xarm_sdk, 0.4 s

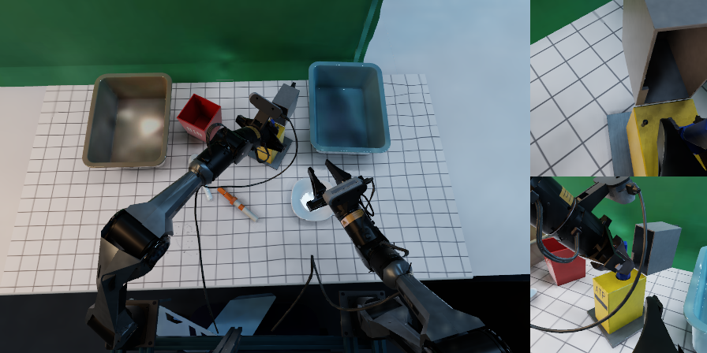R 327 -178 190, 90 42 -14, 42 -91 0, 39. L 469 -70 129, 55 -44 -71, -62 -78 0, 17. Camera 73 -32 878, 33 -2 -94, -3 -100 1
right.set_servo_cartesian([327.1, -177.7, 189.6, 179.4, -82.1, 25.5])
right.set_gripper_position(335)
left.set_servo_cartesian([469.3, -70.1, 128.7, -180.0, -44.8, -38.4])
left.set_gripper_position(141)

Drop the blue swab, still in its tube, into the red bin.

right.set_servo_cartesian([327.0, -177.5, 189.3, 179.3, -82.1, 25.5])
right.set_gripper_position(345)
left.set_servo_cartesian([469.4, -69.5, 166.6, -180.0, -44.8, -38.4])
left.set_gripper_position(0)
